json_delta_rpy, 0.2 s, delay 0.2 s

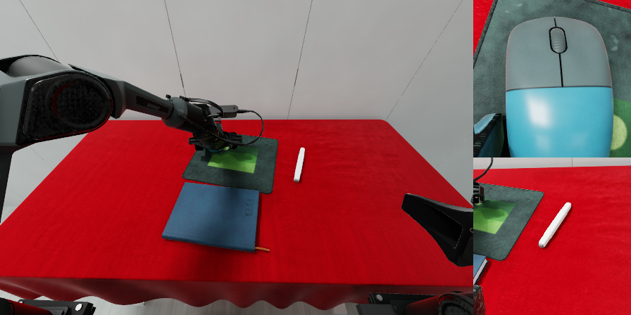R 104 -271 249, 87 15 -47, 12 -99 -9, 100. L 481 53 25, 60 2 -80, 3 -100 0, 81. Camera -16 -12 449, 71 0 -70, -1 -100 -1

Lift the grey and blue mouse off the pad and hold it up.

{}
